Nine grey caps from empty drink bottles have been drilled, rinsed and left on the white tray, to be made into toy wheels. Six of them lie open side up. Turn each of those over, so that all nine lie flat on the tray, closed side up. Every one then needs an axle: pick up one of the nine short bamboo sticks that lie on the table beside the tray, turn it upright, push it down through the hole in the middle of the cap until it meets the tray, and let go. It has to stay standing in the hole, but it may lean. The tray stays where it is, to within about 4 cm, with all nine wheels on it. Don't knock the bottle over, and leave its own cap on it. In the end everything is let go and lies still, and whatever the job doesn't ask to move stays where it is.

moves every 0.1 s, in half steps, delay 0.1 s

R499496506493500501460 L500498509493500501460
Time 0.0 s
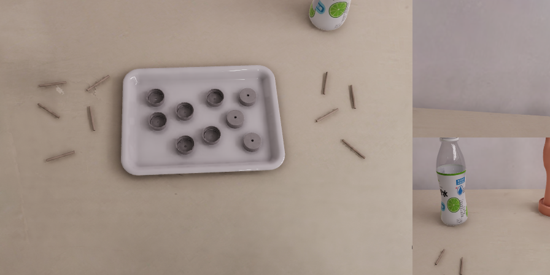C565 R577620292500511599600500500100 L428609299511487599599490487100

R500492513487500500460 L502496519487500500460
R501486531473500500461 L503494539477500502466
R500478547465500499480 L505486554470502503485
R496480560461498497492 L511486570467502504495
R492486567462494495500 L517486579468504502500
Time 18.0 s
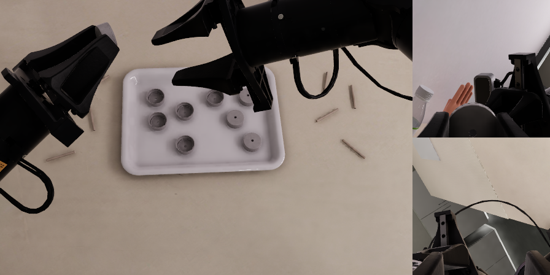C565 R492608318414550504544579457043 L479595320569480569554451431028

R529570490513500468500 L527554555485490535500
R536572490515498465500 L532558558485492537490
R530560492512498470500 L529552547487492532490
R537562491515498469500 L529558545484494534504
R545566490516498466500 L532564544482494538500
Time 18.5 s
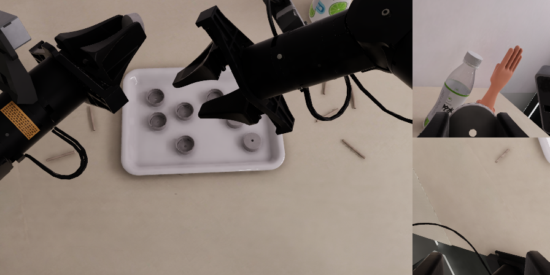C565 R498621315426567507561571464043 L484604331567501574568459439028

R537554493514498471500 L527554535485496531500
R540556495516494470500 L529562532484498534500
R547560494518494467500 L533568533482500538500
R537546496515494474500 L526554524485500531500
R542546496518492471500 L528560520484502532500
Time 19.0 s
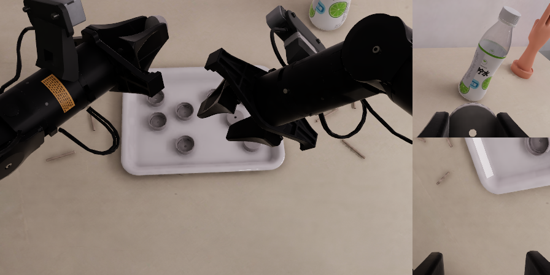C565 R507633313441580511576559474043 L489615338563524574577469444028

R549548495522490468500 L531566519482504538500
R558552495526488464500 L536578517477506544500
R563554494527484462500 L537584511476508546500
R561548498527482462500 L537586502474512545500
R558542499529480463500 L536584495474514545500
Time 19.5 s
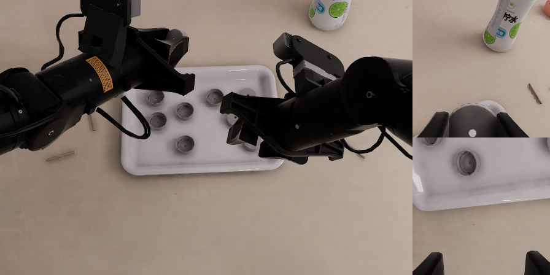C565 R519642310459589519589543489043 L495628342556549567582483445028

R555538500530478466500 L534580485474516545500
R553534501530476466500 L533578478474518545500
R548528501529474467500 L532576471473520543500
R544524501528472469500 L532574466471522542500
R540520499529470472500 L528574460471524542500
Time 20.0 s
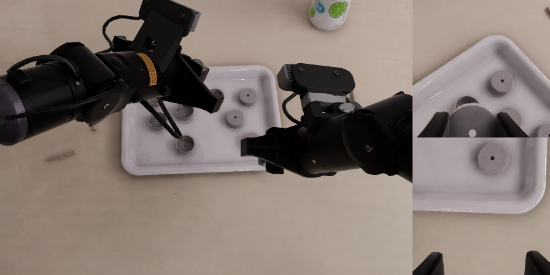C565 R530649309476593529597521512043 L501642338544574550578495438028

R536518499528470474500 L526572455471524537500
R521512501520478481500 L517556464478518527500
R513506502515484487500 L511552472484514519500
R507504503512486493500 L510548480489510513500
R506504501512488494500 L509548482493510510500
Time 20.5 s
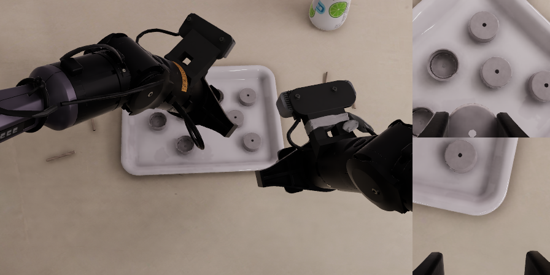C565 R535651309483591537596506528043 L504653333535587535572499430028

R505504503510488494500 L509544482494508508500
R504502502507490495500 L508536484495508506500
R501500503506492496500 L506528487496506505500
R499500502506494496500 L505526489496504503500
R499500502506492496500 L504528491
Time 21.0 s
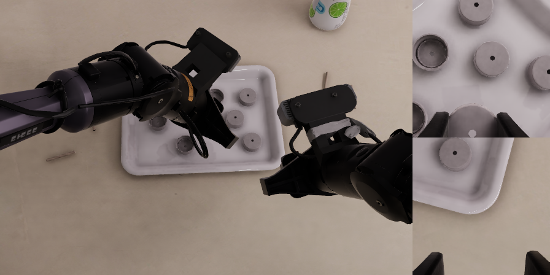C565 R537652309484590540594502533043 L504658332533589532570500428028

R502502501506492496500 L504530491
R502502501505494498500 L503532490
R499502502505494498500 L501532489
R499500502504496500500 L501526489
L501520489
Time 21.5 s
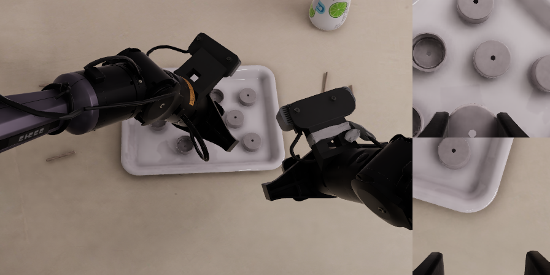C565 R537652308484590541593500536043 L505660332534588532570500428028

L501516489
L501516489
L500514491
L501508494
L502504496
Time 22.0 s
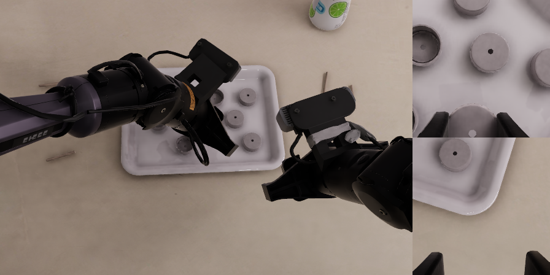C565 R537652309484589542593500537043 L505662331533589531569500428028

hold
hold
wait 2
L507514499
L514528498499500502500
L512538497
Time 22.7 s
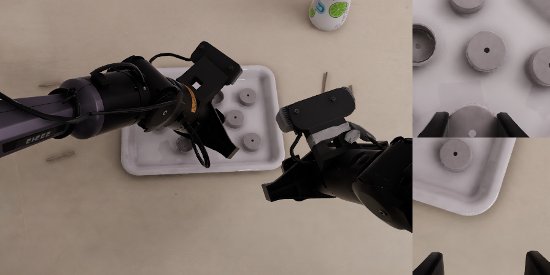C565 R537652309484589542593500537043 L506664330533589530569499427028

L507540499
L503536504
L501534503
L499526502
L499520502
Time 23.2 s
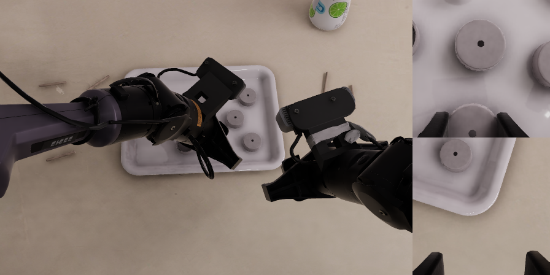C565 R537652309484589542593500537043 L507672329533590530569499427028

L499512502
L498506504
L497506501
L496506500
L496506500499500502514
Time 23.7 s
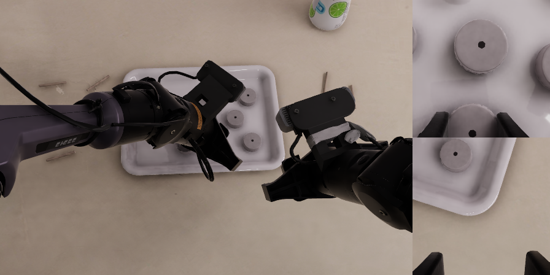C565 R537652309484589542593500537043 L507673330533589531569499427028

L496506500499500502509
L496506500
hold
hold
hold
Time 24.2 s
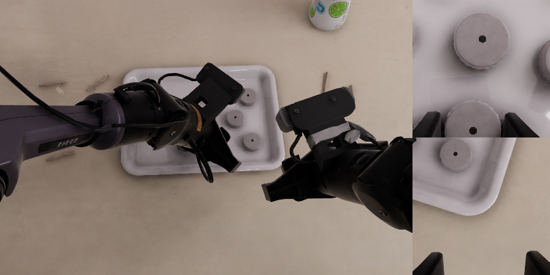C565 R537652309484589542593500537043 L507674329533590530568500427037

hold
L499484502
L500468504
L496442509504496497500
L493416519507494495500
L495420520508494493500
L485422531511488487500
L474424541513482482500
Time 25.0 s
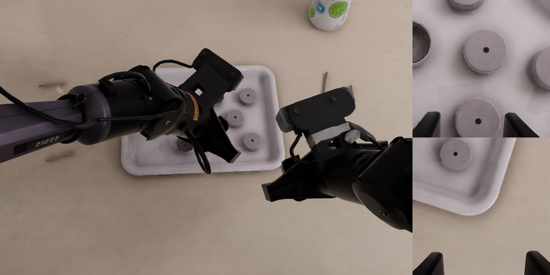C565 R537652309484589542593500537043 L506664331534588534570500429037

L471432542513482482500
R491502505497494496500 L465434545518480477500
R481502511496488494500 L460434547520478472500
R482502509497488496500 L469450536517482479500
R471506515494480495500 L465444536518482476515
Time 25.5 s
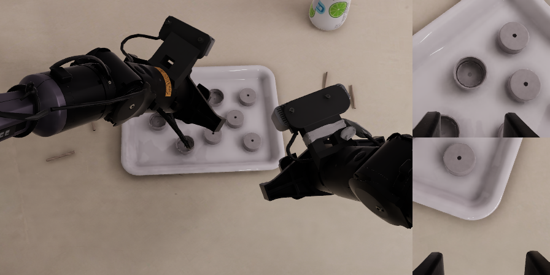C565 R535652310483589542591498542043 L498653340540579547579496439037

R460512519490472493500 L458438537519480474515
R465510517492476494500 L468448529518484477508
R458510518492472494500 L463442531518482476500
R452514521490468493500 L458436528520482472500
R461512517492472494500 L467446522518486477500
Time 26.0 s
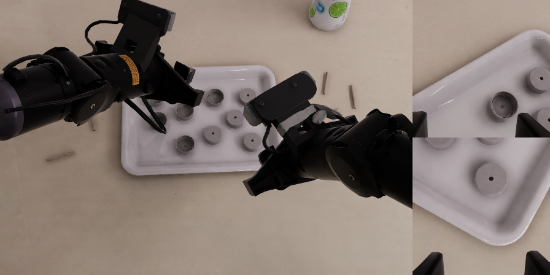C565 R528653314479591536582497556043 L492645345544568559584492447051

R455514516492470498500 L461438521519486474500
R449516518492466498500 L453432520522484473500
R457514515492472498500 L464444514518488477500
R455514516493470501500 L458438513521486475500
R448516517493466501500 L454432509523486471500
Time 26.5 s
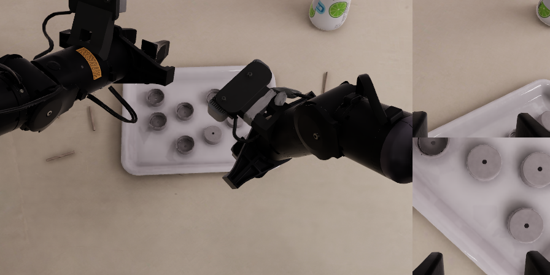C565 R518656318473593527567498575043 L483635349546553571588484455051

R457512515495472502500 L463442504518490476500
R455512516496470505500 L458434504520488472500
R449514518496466505500 L453430497523490471500
R457514515496472505500 L462440495520492476500
R455514516497470507500 L463442493520492476500
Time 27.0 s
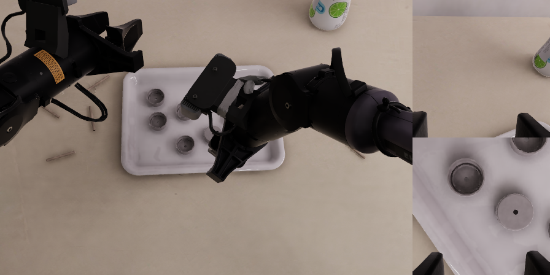C565 R508658322466592519547499588043 L473624349548535581588473460051

R452514517498470508500 L469446492518494480500
R459512516498472508500 L473454492515496483500
R466516510498478508500 L478462494511496485500
R474520508499482506500 L487470496510498489500
R476522508497486505500 L488474497509498491500
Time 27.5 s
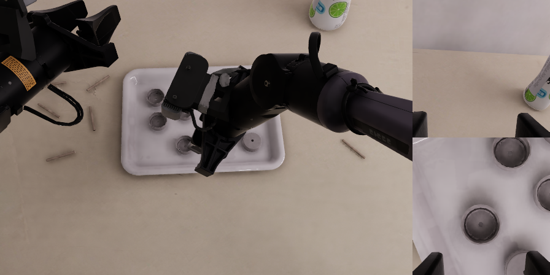C565 R500661324459590513531501595043 L469618347548524584586468460051

R479520508497488505500 L490476497508498493500
R483514507497492505500 L493478497505498494500
R491514505 L496482498504498495500
R496514505 L496486500
R497518505 L497488501
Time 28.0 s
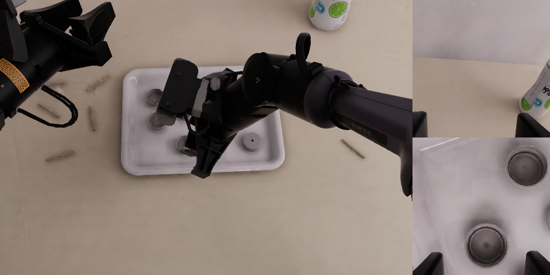C565 R497665324457590510525501597043 L468616347548521585585467460051

R497520505 L497488501
R499516506 L497486501
R500512504 L497488501
R501508503 L497490501
R501508503 L497494501
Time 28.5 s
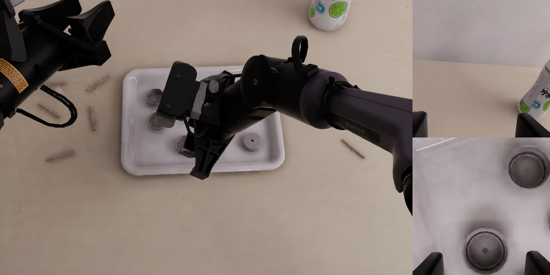C565 R497667325456589510524501597043 L468615347548520585585467460051

R502508501
R502506501
R501504503
R503504504
R502502501
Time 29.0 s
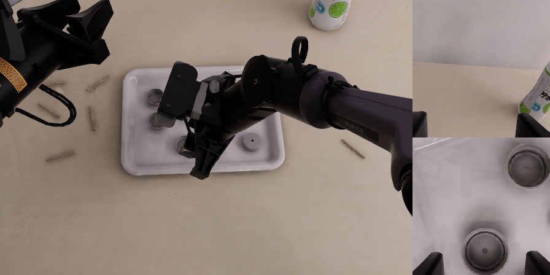C565 R497668325456589509526502597043 L468615347548520585585466460051

hold
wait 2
R488504501
R477510502
R477514502
R482514500
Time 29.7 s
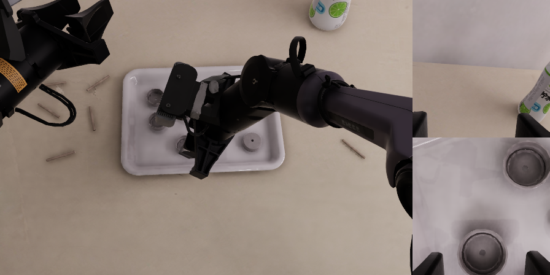C565 R497669326456589509526503597043 L468615347548520585585466460051

R488520501
R489524499
R493524501
R494522499
R495516496
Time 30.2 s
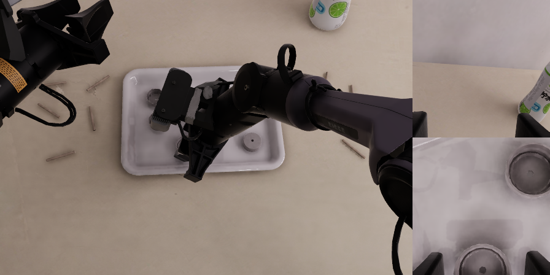C565 R495674326456589510526503596043 L468615347548520585585466460051

R495514496
R495508496
R496506494
R496506494
R496506494
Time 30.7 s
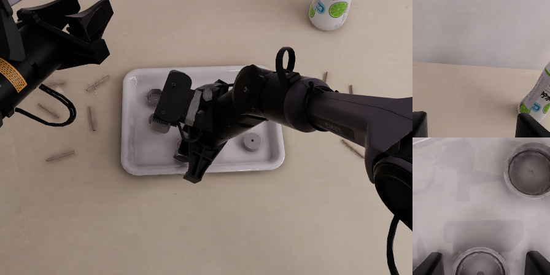C565 R495674326455589510526502596043 L468615347548520585585466460051

R496506494501498498477
R498506495501498498477
R501506494500500500487
R501504494498500499493
R501504494498500499493
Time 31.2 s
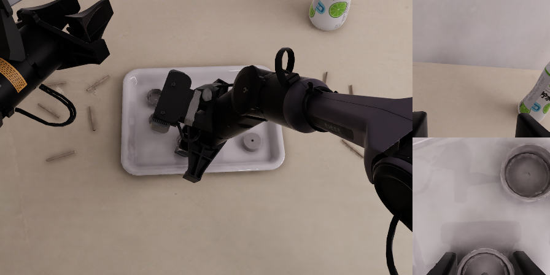C565 R494675327455589511527501596029 L468615347548520585585466460051

R501504494498500499493
R501474494496502500490
R498444495492508503490
R497418496491512505490
R494420504497508507490
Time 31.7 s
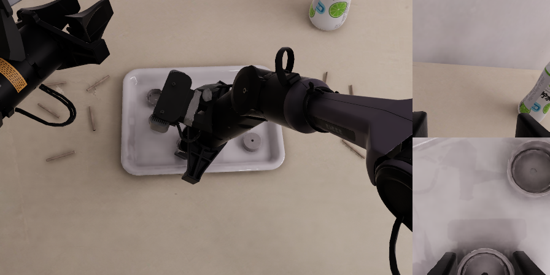C565 R495673325456589509529505596029 L468615347548520585585466460051

R490420511494516513490
R489424513488526516490
R489424515482534520490
R488422516478538523490
R485422517477540525490
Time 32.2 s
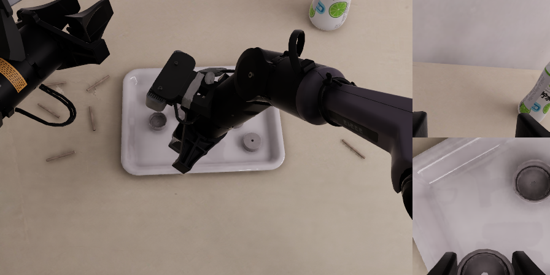C565 R493663323452588506541516590029 L468615347548520585585466460051

R486422515476540526490
R486422515476538526490
R486420515476536526490
R486418515476536526490
R487416514475536528490
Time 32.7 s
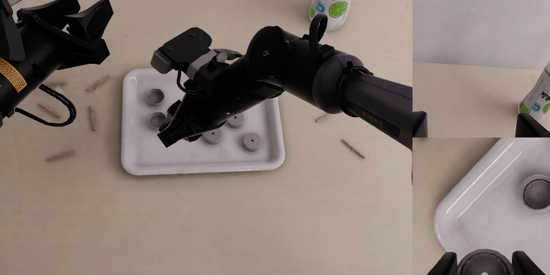C565 R490654324443582504559538571029 L468615347548520585585466460051

R488414512475534528490
R488412512474532527490
R488408512473532529490
R488406512473532529490
R489406510473530529490
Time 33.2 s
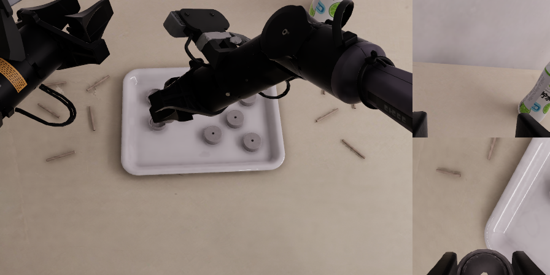C565 R487642323431573502566561544029 L468615347548520585585466460051

R491404509471528528490
R492402507470528530490
R493400505470526530490
R496398505470526530490 L503492488504504495500
R496396505470524530490 L507482477507506490500
